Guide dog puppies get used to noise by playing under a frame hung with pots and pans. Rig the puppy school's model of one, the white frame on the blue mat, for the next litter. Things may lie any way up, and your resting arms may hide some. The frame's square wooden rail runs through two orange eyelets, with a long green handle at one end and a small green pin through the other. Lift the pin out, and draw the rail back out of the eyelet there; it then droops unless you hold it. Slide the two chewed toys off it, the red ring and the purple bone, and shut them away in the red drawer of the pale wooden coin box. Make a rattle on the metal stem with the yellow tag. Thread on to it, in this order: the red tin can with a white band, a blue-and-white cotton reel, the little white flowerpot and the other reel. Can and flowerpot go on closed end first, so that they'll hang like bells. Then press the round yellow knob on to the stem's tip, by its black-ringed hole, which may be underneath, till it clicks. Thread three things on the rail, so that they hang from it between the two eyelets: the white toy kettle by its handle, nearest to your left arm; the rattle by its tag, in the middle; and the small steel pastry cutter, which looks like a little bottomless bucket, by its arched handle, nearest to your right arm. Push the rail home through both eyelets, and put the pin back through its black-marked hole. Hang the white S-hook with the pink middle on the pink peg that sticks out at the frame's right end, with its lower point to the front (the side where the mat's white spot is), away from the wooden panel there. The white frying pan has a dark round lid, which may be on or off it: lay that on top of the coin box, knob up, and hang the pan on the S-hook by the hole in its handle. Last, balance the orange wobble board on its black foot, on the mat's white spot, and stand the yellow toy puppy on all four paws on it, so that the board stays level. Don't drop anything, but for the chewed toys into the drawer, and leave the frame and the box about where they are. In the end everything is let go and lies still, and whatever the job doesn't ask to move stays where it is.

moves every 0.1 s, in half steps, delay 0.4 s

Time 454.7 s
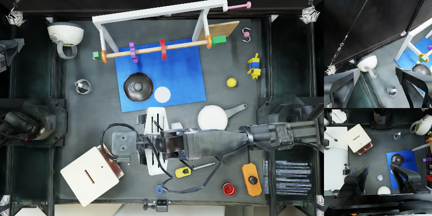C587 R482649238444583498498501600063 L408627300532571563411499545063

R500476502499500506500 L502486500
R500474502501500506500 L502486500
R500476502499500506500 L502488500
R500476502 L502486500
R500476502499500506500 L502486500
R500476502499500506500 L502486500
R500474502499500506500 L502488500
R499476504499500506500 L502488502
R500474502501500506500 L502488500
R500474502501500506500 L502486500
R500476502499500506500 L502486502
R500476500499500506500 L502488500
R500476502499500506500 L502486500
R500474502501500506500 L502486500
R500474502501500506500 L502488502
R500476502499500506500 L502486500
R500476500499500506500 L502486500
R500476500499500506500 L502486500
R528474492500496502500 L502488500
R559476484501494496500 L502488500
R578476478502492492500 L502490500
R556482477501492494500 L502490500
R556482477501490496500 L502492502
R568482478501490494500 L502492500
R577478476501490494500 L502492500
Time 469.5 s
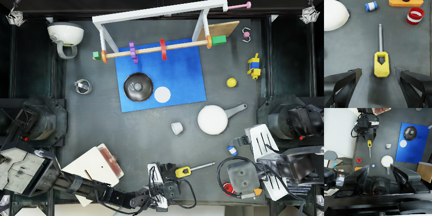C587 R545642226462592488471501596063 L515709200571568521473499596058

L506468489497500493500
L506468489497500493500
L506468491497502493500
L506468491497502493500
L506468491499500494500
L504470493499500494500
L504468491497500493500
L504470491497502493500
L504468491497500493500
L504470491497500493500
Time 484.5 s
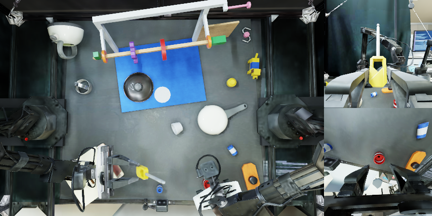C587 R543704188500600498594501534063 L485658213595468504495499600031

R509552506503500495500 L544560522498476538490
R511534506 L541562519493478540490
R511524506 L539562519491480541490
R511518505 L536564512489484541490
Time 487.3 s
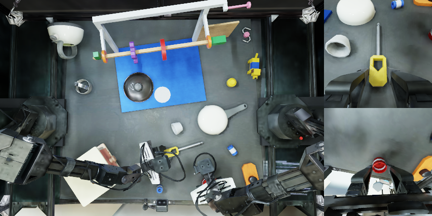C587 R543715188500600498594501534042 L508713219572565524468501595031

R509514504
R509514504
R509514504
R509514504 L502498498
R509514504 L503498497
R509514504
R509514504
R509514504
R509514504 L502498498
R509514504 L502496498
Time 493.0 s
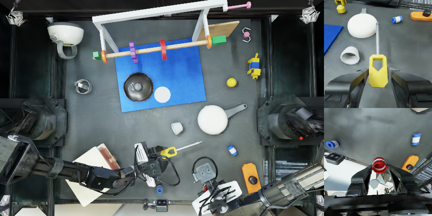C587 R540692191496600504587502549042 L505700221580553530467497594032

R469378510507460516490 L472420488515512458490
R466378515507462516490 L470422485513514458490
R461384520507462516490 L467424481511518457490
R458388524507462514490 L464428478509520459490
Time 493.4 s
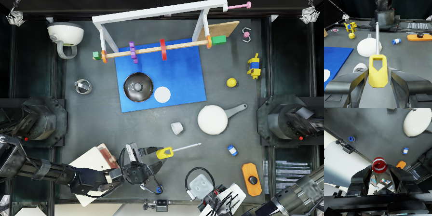C587 R535671192488599507571503571042 L502687222590529533468493594032

R457398527505468513490 L464436478506520464490
R460412526504472511490 L466444476505520468490
R463432521504474509490 L468454479504518474490
R462436522504476509490 L466460478501518476490
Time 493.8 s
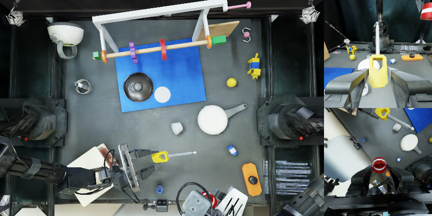C587 R529651195478597507549505587042 L498674220596503526474494596032

R461434526504474511490 L464460476500518473490
R463434527504476511490 L464462476501518476490
R463436529506476511490 L460462477501520476490
R463436531503474513490 L458462478499522475490
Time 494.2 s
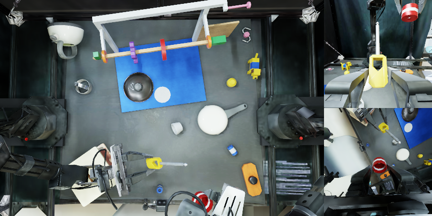C587 R523637200471596505532505595042 L494665216598486517483496598032

R465440529503476513490 L459466481499520477490
R466450525501476513490 L470480485499514485490
R469462520502478511490 L481492492501506494490
R472470516502480511490 L487502493
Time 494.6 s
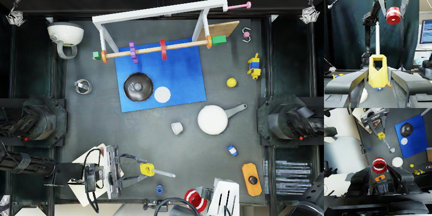C587 R517625206464593503515503599042 L488658213595471507493499600032

R477478511500486508490 L489502495
R481494504499492504490 L491502496
R482508498 L492504498
R483516494 L491504496
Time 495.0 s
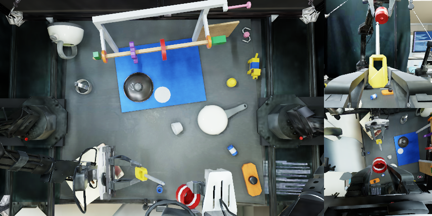C587 R512617211457590499502502600042 L486655212594465503497500600032

R485520495 L491504496
R486522497 L492504498
R486520497 L492504498
R488512497 L492504498
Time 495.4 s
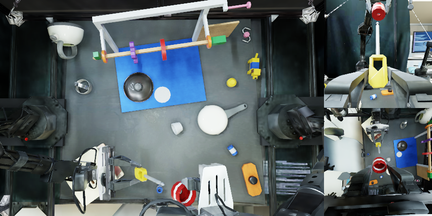C587 R510616212456590498499502600042 L486654212594465503497500600032

R494506499 L491504496
R496504499 L491504496
L494502499
L494502499
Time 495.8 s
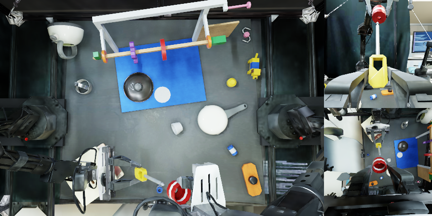C587 R508620212456590498499502600042 L486654212594465503497500600032

L495502497
L494504499
L495504497
L494504499
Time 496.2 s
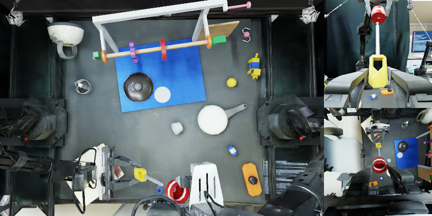C587 R508620212456590498498502600042 L485655211594465502497499600032

L494504499
L494502499
L494504499
L494504499
L496504499
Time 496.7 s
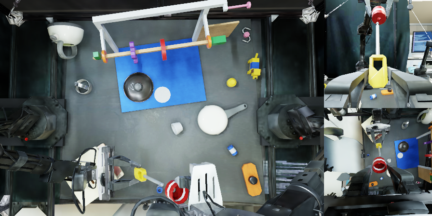C587 R507620212456590497498502600042 L485655211594465502498499600032

L497502497
L494504499
L495502497
L494504499
L495502497
L495502497
L495502497
L494504499
L497502497
L496502499
L496500499
L497502497
R496504499
R490506500 L496502499
R489508502502500502490 L496502499
R485512503
R485514501
R487512503
R485514503
R485516501
R486518499500500500490
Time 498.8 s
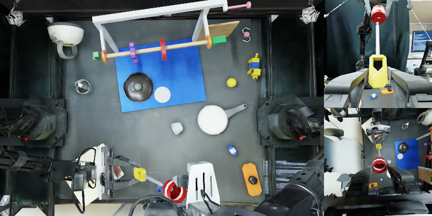C587 R506621212455589497498502600042 L485655211594465502498499600032

R482522498
R484522499
R486520499
R486522499
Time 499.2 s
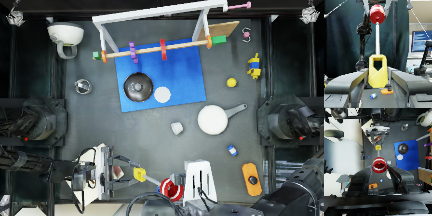C587 R504622212454589497498502600042 L485655211594465502498499600032

R488522499
R488524497
R488524497
R486524497
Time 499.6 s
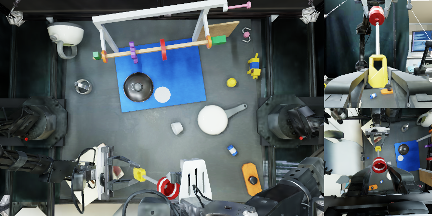C587 R502624213453588497498503600042 L485655211594465502498499600032

R488520499
R488520499
R488524499
R486530497
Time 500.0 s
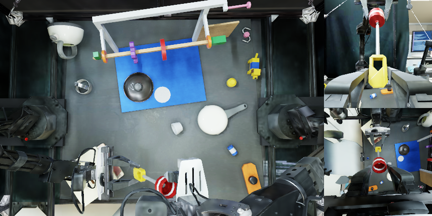C587 R501626213453588497498503600042 L485655211594465502498499600032

R486528497
R488524499
R486524499
R486526499
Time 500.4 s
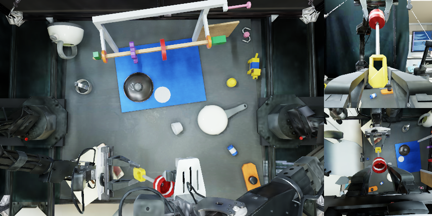C587 R500627212453588496498503600042 L485655211594465502498499600032

R484528499
R484530499
R485528501
R486528499
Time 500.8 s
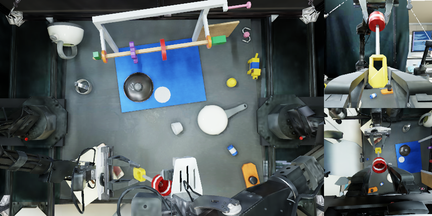C587 R499629212453588496498503600042 L485655211594465502498499600032

R484528499
R484528499
R485528501
R485528501
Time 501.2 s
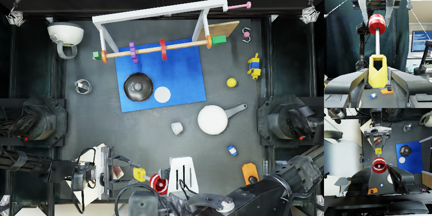C587 R498632212453588496498503600042 L485655211594465502498499600032

R486528499
R486530499
R484528500
R484530500
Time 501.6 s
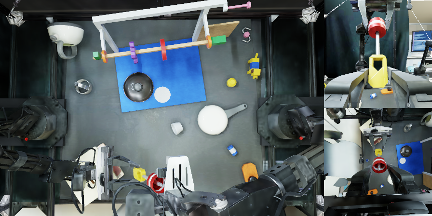C587 R496635212453588496498503600042 L485655211594465502498499600032

R485528501
R486526499
R486528499
R486528499
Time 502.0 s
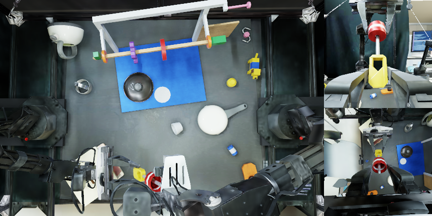C587 R494637212453588496498503600042 L485655211594465502498499600032

R486528499
R485528501
R485530501
R487526501
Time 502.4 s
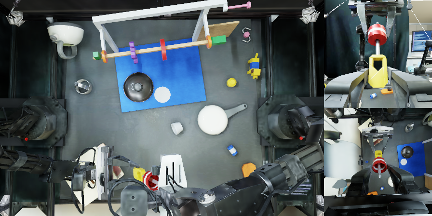C587 R493640212453588496498503600042 L485655211594465502498499600032

R485528501
R488528499
R489524502
R492516500
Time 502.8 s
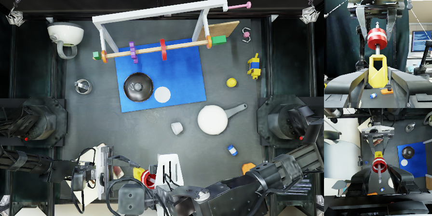C587 R491642212453588496498503600042 L485655211594465502498499600032

R494514501
R493512503
R496512499
R496510501
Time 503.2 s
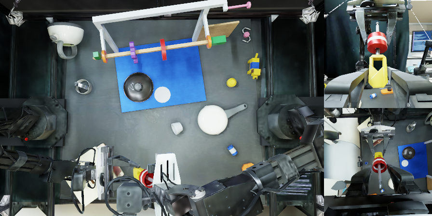C587 R490644212453588496498503600042 L485655211594465502498499600032

R496510501
R496512501
R496512501
R496512501
R496512501
R496510501
R496512501
R495508503
R498506502
R498506502
R498506502
R498504502
